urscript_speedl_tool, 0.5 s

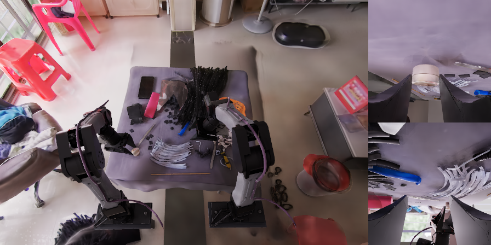R 34 823 425, -34 94 0, 0 1 -100, 57. L -257 853 353, 27 96 -12, 23 6 97, 36. Camera 886, -1 86 51, 100 1 0

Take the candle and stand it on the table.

speedl(in_tool([0.000, 0.000, 0.000, 0.00, 0.00, 0.00]), a=5) # right
rq_move(91) # right
speedl(in_tool([-0.117, 0.060, -0.011, -0.04, 0.00, -0.12]), a=5) # left
rq_move(185) # left
